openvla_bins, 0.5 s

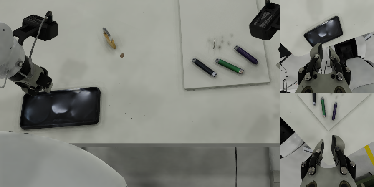R 300 -65 822, -19 18 97, 63 -73 26, 23. L -210 -16 871, 24 30 92, 89 31 -33, 18. Camera 860, -17 -46 -87

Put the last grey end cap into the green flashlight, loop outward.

134 131 124 132 125 131 48 128 128 128 128 128 128 36
